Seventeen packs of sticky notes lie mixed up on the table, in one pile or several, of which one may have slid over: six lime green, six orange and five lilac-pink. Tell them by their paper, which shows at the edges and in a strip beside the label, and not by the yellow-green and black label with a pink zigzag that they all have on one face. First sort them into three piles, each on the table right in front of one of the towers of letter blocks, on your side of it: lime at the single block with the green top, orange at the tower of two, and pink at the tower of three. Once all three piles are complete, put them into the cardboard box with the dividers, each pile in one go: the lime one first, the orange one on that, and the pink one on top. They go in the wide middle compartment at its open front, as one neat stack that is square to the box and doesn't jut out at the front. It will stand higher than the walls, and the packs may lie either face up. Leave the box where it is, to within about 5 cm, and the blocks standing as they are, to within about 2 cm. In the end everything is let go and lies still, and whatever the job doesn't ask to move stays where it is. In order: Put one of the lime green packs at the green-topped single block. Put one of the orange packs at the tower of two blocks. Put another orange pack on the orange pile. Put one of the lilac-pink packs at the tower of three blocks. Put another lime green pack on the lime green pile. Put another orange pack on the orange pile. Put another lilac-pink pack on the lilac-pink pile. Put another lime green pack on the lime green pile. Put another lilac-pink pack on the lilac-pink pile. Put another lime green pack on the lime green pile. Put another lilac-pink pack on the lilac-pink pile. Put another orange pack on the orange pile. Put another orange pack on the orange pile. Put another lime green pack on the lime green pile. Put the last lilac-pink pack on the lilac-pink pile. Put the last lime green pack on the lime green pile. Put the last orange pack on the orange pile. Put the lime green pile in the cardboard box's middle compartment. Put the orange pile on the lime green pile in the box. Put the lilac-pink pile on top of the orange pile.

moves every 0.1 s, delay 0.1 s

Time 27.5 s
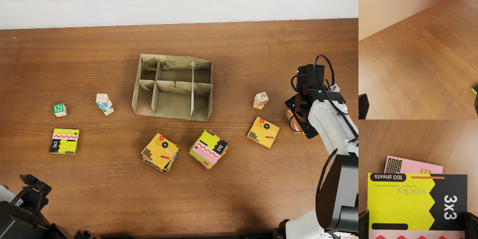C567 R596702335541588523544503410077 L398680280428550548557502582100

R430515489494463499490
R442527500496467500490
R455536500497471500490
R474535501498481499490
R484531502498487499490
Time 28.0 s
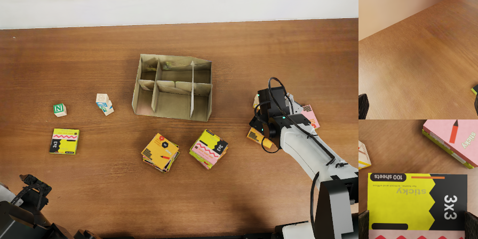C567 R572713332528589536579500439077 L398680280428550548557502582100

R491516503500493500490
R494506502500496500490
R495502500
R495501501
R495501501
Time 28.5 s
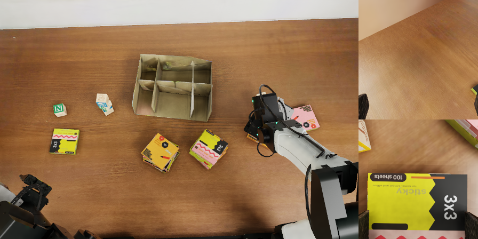C567 R572717333527589537581500442077 L398680280428550548557502582100

R495501501
R495501500
R496500500
R498500501
hold
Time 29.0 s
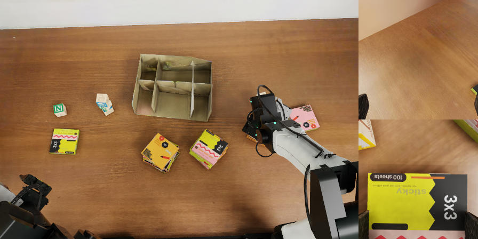C567 R570717333526589537582500443077 L398680280428550548557502582100

hold
hold
hold
R500499501500500500514
R500499501500500500510
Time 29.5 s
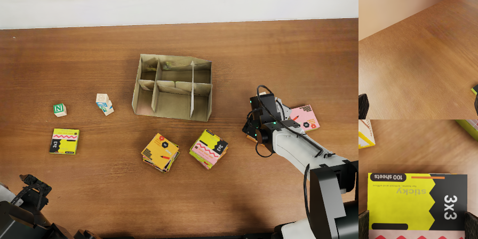C567 R570718333526589537582499443079 L398680280428550548557502582100

R499482507504500501519
R497466513507500501512
R510458509506490501507
R522452508506480500500
R535468504504468500500
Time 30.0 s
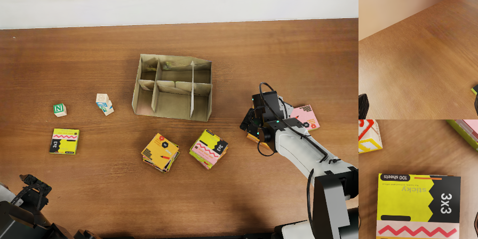C567 R573710333523589540586501448100 L398680280428550548557502582100

R538487502502459500500
R538497505504452499500
R535499507506448498500
R537499511509449498500
R539502512509452498500
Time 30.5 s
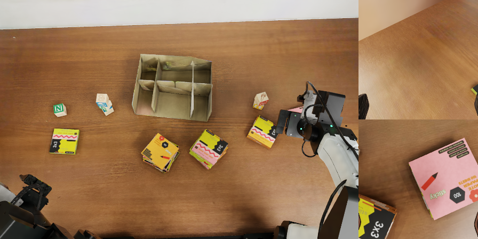C567 R594708335503587549599503490100 L398680280428550548557502582100

R530501513509463499500
R518501511509474500500
R504499507506484501500
R501496506505490501500
R502491507505495500500
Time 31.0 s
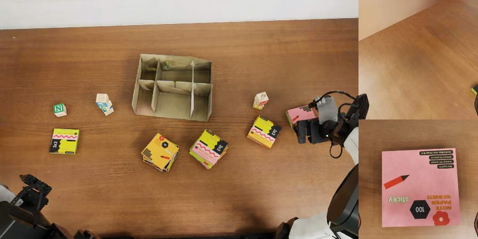C567 R602712337488585551598503519100 L398680280428550548557502582100

R503491506504497501500
R504492506504499501500
R504492506504499501500
R503494504
R502496503
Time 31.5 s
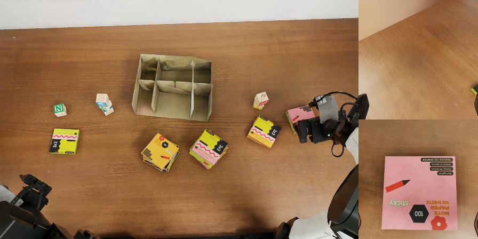C567 R603711338486583553597502522100 L398680280428550548557502582100

R501498501
hold
hold
hold
R497510504498501501500
R493519508497500502500
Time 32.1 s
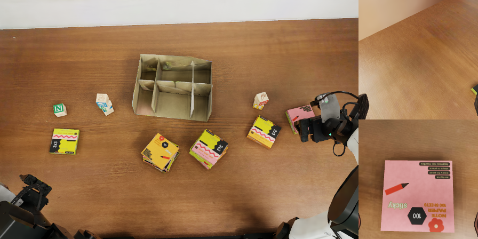C567 R603710339485583554597503523100 L398680280428550548557502582100

R492522513497500501500
R491520515
R494511514500501499500
R497505510501501498500
R498502505
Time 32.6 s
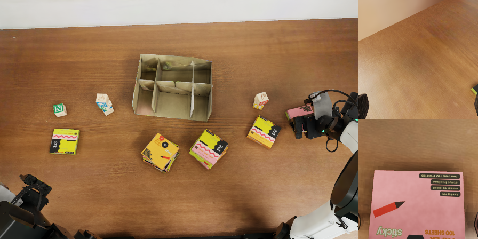C567 R602717344484582555597503524100 L398680280428550548557502582100

R497502502
R497503500
R497503501
R497503500
R497503500
R498502500
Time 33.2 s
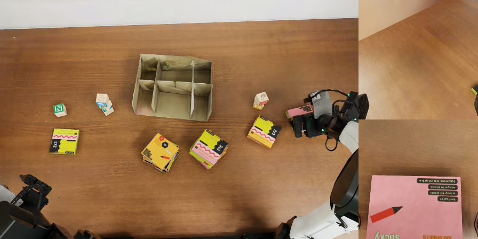C567 R602717344485582555597502524100 L398680280428550548557502582100

R499502500
hold
hold
hold
hold
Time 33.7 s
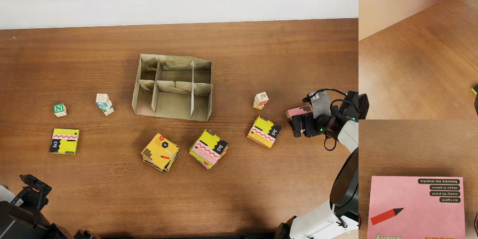C567 R602717344486583554597502523100 L398680280428550548557502582100

R499501500500500501468
R499501499500500501468
R501483504503500499486
R504465509506499497492
R503437513509497495492
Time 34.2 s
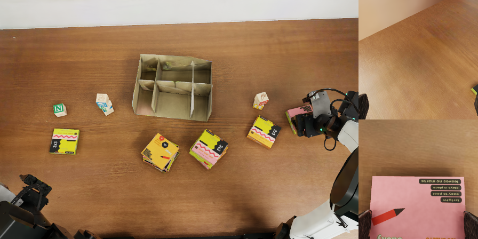C567 R601717344485584553597503522077 L398680280428550548557502582100

R503411517513495493492
R483407509512493494490
R461418497508491497490
R435453482501489500490
R426478477498490502490
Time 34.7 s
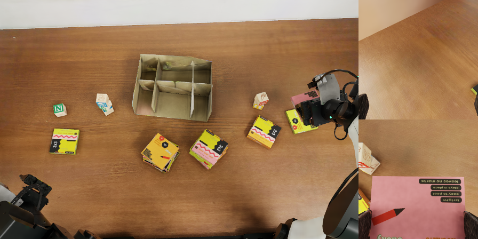C567 R593692345483581555595500530077 L398680280428550548557502582100

R423494477497491502490
R423505474495492502490
R426507477496492501490
R428505479498492500490
R429501482499492500490
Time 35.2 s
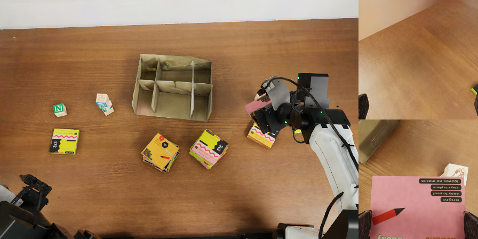C567 R558690339471583548587502549077 L398680280428550548557502582100

R428500482499492500490
R429498483500491500490
R428497486501491500490
R427497490501491500490
R425493494503491500490
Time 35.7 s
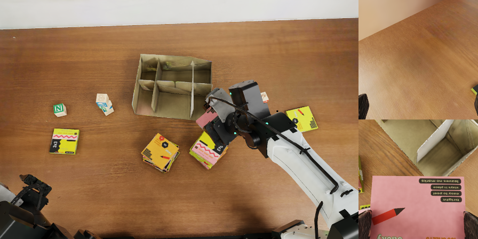C567 R519692330461584538573503569077 L398680280428550548557502582100

R424490494503490501490
R423490494503490501490
R422490494503490502490
R421490494503490502490
R420489496503490502490
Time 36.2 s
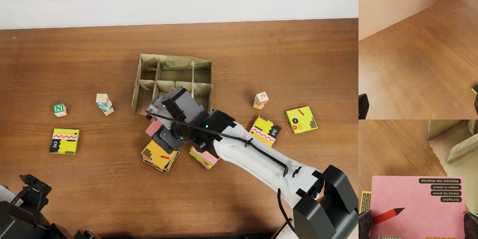C567 R487691326454583531559502581077 L398680280428550548557502582100

R419488497504489502490
R419488507504489503490
R419488516504489504490
R445523517500490499490
R471559511497489493490
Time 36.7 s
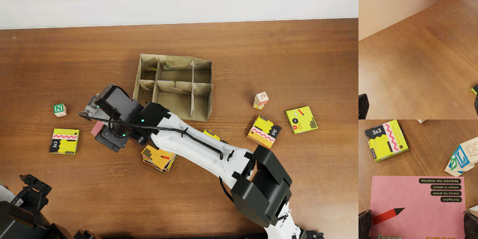C567 R448689329445579526544501590077 L398680280428550548557502582100

R492579503496489491490
R498581501497489495490
R499556503500492500490
R502539502500494500490
R505523501500496500490
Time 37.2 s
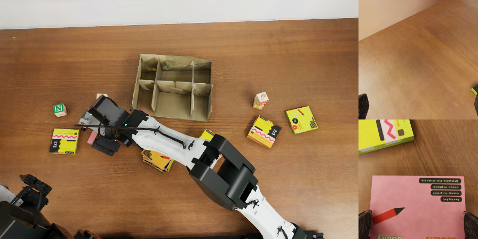C567 R443715329447583519535501594077 L398680280428550548557502582100

R507514501499497499490
R509510501498498498490
R509509501
R509509502
R509509502
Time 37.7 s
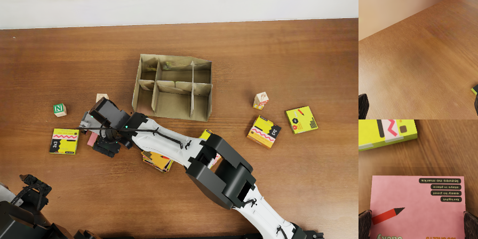C567 R442717329445582518532501595077 L398680280428550548557502582100

R509509502
R507507500
R504505499
R501503498
hold
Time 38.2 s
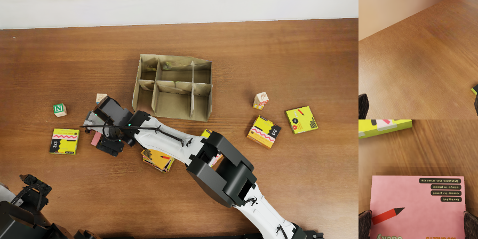C567 R445719330446583517532502595077 L398680280428550548557502582100

hold
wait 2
R500500499500500500514
R500500499500500500510
R497483502502500502519
R494466505503500504512
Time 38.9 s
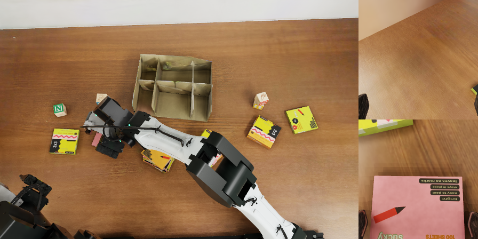C567 R445720330447583516532502595091 L398680280428550548557502582100

R492438505504502506507
R488408506507504509500
R503385499509508512500
R521371490511511513500
R551399480509513510500
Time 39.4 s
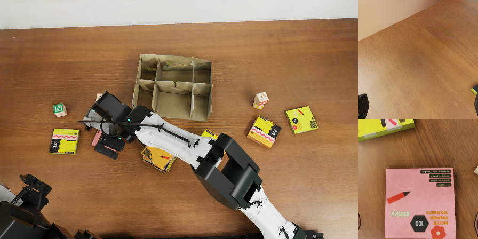C567 R449707328449585517535503594100 L398680280428550548557502582100

R572441475506514505500
R579480485504515503500
R576495498505516504500
R576492511507517506500
R577483514508517507500
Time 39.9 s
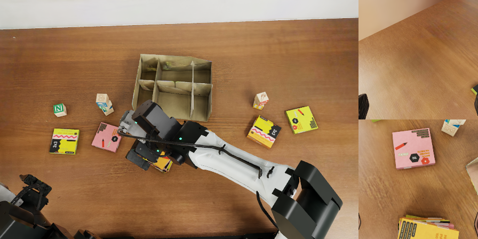C567 R481694320449581530550500586100 L398680280428550548557502582100

R575477515509517508500
R574478514510517508500
R573482512510516508500
R573485511509514507500
R572486510509513506500
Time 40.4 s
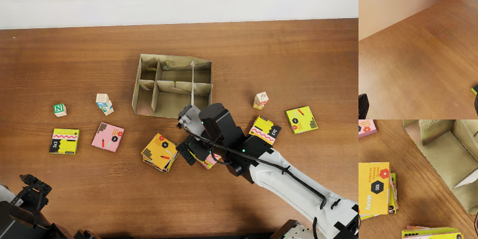C567 R511691324453575547569498572100 L398680280428550548557502582100

R570486510509512506500
R569488509509510506500
R569489509508509505500
R569492508507508505500
R568493507507508505500
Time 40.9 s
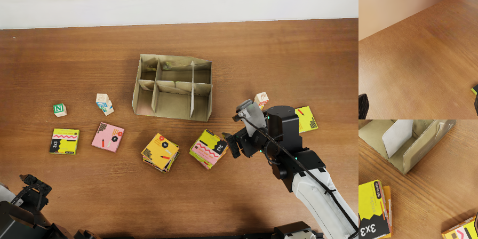C567 R546692329463569562585499552100 L398680280428550548557502582100

R568491506508507504500
R568488507509506504500
R569489508509505503500
R569487511509505502500
R565496512509504503500
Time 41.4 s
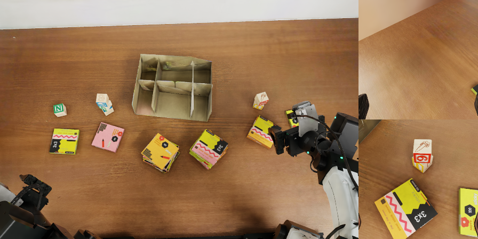C567 R583695330473566570595505531100 L398680280428550548557502582100

R561509510507505503500
R544529506506505503500
R530539506506505501500
R514534505506502500500
R505529502504501500500
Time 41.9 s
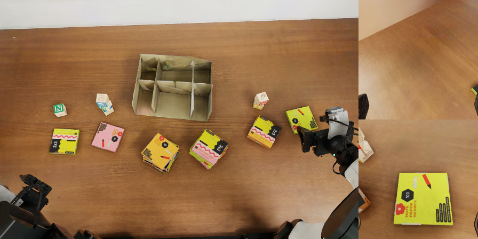C567 R603709333480560577597505522100 L398680280428550548557502582100

R503510503504501500500
R502500502
R501496502
R501495502
R501496501
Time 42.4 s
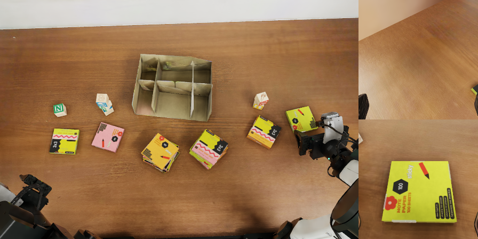C567 R603713333480559579598503522100 L398680280428550548557502582100

R501495501
R501496501
R500496501
R500497501
R500497501
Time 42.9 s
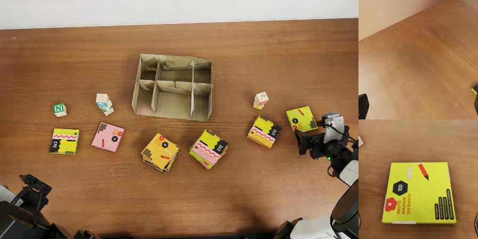C567 R603712334480558579598505521100 L398680280428550548557502582100

R501497501
R500498501
R500498501
R500498500
R500498500
hold
R500498501
R500498500
hold
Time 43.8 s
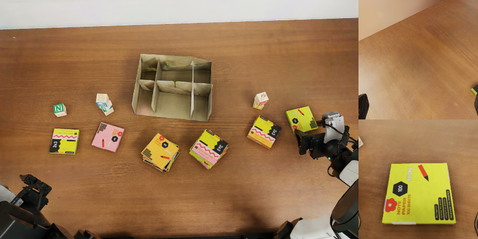C567 R604712334480557580598504521100 L398680280428550548557502582100

hold
hold
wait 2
R497507505499500501500
R494513511497500502500
R493521519497500502500
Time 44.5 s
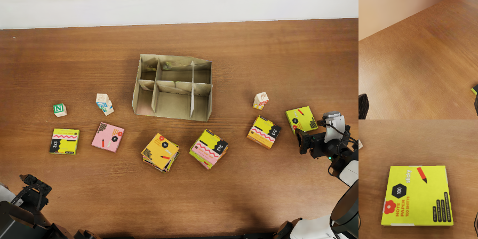C567 R604711335481556581598503521100 L398680280428550548557502582100

R492528525495500503500
R496523526497501501500
R501514527499502499500
R504507521500502498500
R504505515500501499500
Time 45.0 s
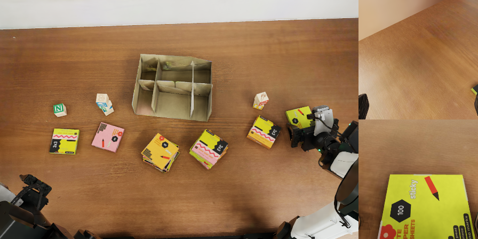C567 R600718342479557579597505523100 L398680280428550548557502582100

R504505511
R503504510
R503504509
R503504509
R503504509
R503504509
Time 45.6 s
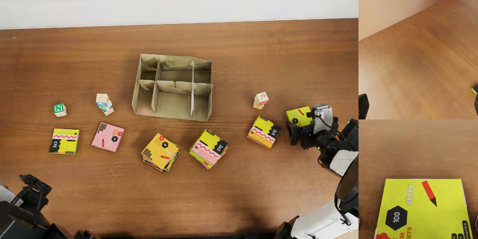C567 R600718343479557580597504522100 L398680280428550548557502582100

R502503506
R502502503
R501501501
hold
hold
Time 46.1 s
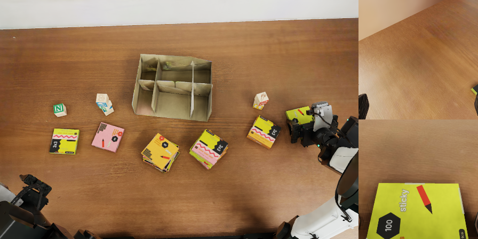C567 R601719345480557579597504522100 L398680280428550548557502582100

hold
R500501500500500500468
R500502500500500500468
R502479504504500497486
R504457509508500495492
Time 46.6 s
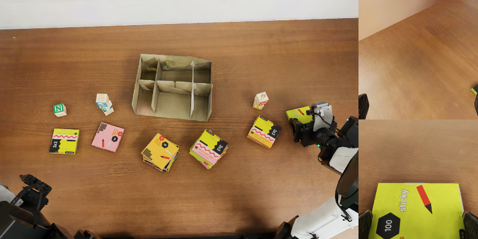C567 R601719345480557579597504522077 L398680280428550548557502582100

R506428511511498492491
R509404514515496490491
R492403507512493492490
R474413498508490495490
R449448485501489499490
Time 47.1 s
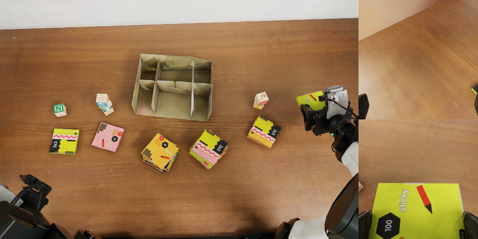C567 R601695347481554582597498524077 L398680280428550548557502582100

R431474480498488502490
R424494478497488503490
R424508475495490503490
R427513477494491503490
R429511479495492502490
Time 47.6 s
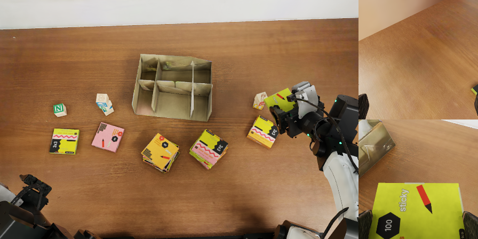C567 R570686342463555575590500544077 L398680280428550548557502582100

R431509481496493501490
R432509482496493500490
R434507483497493500490
R435505484498492499490
R434505485498492499490
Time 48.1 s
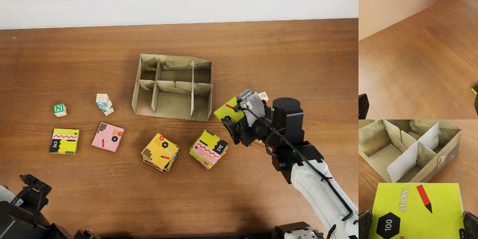C567 R535687335448557563579503562077 L398680280428550548557502582100

R433505487499491499490
R431497492501491500490
R430491495503491501490
R428489495503490501490
R428491494502490501490
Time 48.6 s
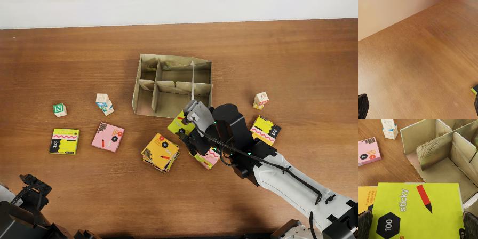C567 R499690328435559549562503578077 L398680280428550548557502582100

R426490494502489502490
R425490493503489502490
R424489495503489503490
R423488496503488503490
R423488500503488503490
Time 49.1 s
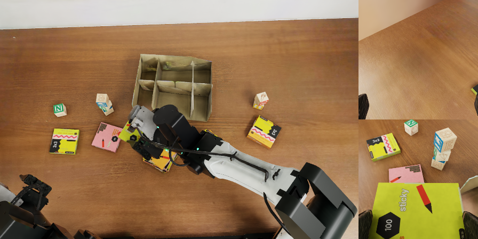C567 R468689324427557537547503588077 L398680280428550548557502582100

R422488502503488503490
R422489504503487503490
R421488505503486503490
R421490506504486503490
R421491507504486504490
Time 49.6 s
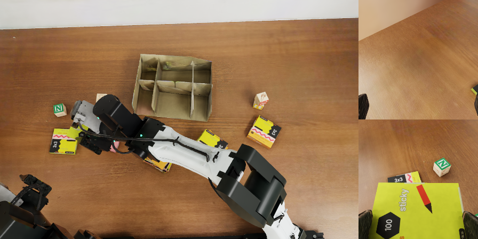C567 R433686327420554526532502595077 L398680280428550548557502582100

R435519502502486501490
R449546498500486498490
R475574496498488493490
R494589496496490492490
R502567497498492495490
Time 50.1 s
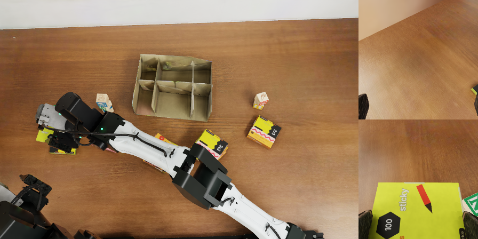C567 R410707327419558511517504599077 L398680280428550548557502582100

R501539501500494500490
R502515503501496501490
R504507503
R506508503
R506508504
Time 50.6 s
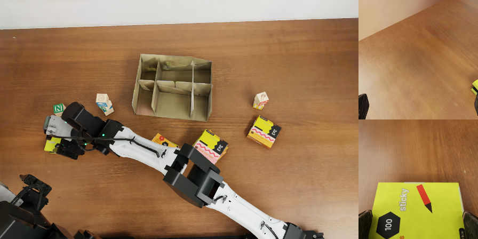C567 R409715326418557508513504599077 L398680280428550548557502582100

R506508504
R506509504
R505508502
R505508503
R504508502
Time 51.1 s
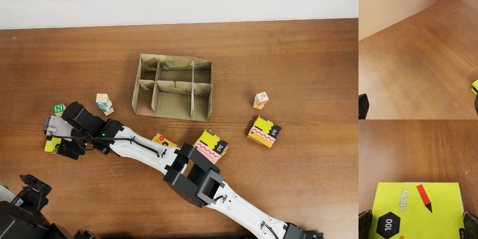C567 R409715326418557507511503599077 L398680280428550548557502582100

R503507501
R502505500
R500502499
hold
hold
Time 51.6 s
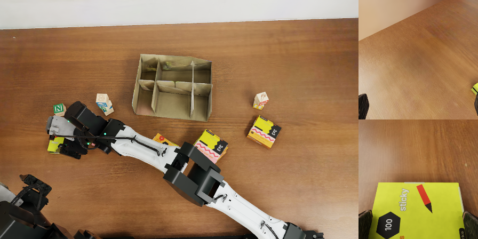C567 R410717327419558507511504599077 L398680280428550548557502582100

hold
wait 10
R500499501501500500514
R500499501500500500510
R498481502502500502519
R495463503503500504512
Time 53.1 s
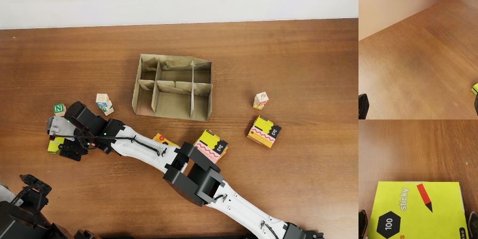C567 R411717327419559507511504599091 L398680280428550548557502582100

R508434495503500505507
R521408488503500505500
R540403482503500505500
R548402482504500507500
R558423484504504504500
